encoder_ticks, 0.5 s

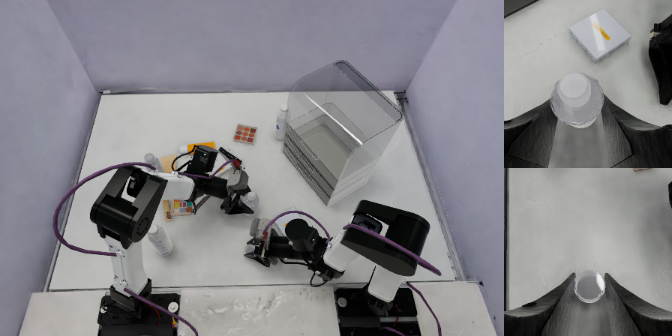R joints 59 101 15 64 -18 -7, 148 21 24, 21 91 -35, 97 -23 0, 31. L joints -26 110 51 10 67 45, 277 9 47, -17 -94 -30, -99 17 3, 45. Camera -154 24 951, 52 -2 -85, -2 -100 1
2722,3194,2219,2779,1848,1974,31,1748,3303,2634,2163,2809,2557,45

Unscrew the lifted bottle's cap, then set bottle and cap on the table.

2730,3254,2216,2866,1862,1993,0,1748,3321,2643,2175,2811,2572,0
